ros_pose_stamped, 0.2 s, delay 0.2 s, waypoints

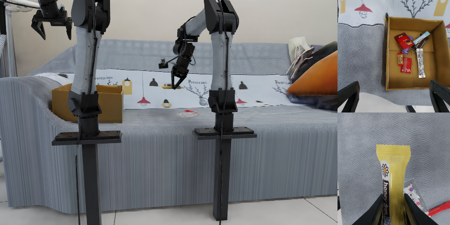R 288 -98 148, 1 35 -94, 100 -6 -1, 26. L 231 373 348, 64 2 -77, 5 -100 2, 90. Camera -790 80 226, 97 -14 -18, -14 -99 0
right_pose: {position: {x: 0.2876, y: -0.0982, z: 0.1484}, orientation: {x: -0.718, y: -0.674, z: -0.123, w: 0.125}}
right_gripper: {position: 0.0260}
left_pose: {position: {x: 0.2310, y: 0.3734, z: 0.3482}, orientation: {x: -0.939, y: -0.025, z: -0.342, w: 0.001}}
left_gripper: {position: 0.0900}

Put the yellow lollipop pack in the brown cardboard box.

right_pose: {position: {x: 0.2930, y: -0.0427, z: 0.1812}, orientation: {x: -0.727, y: -0.660, z: -0.140, w: 0.124}}
right_gripper: {position: 0.0215}
left_pose: {position: {x: 0.2315, y: 0.3735, z: 0.3475}, orientation: {x: -0.939, y: -0.025, z: -0.342, w: 0.001}}
left_gripper: {position: 0.0901}
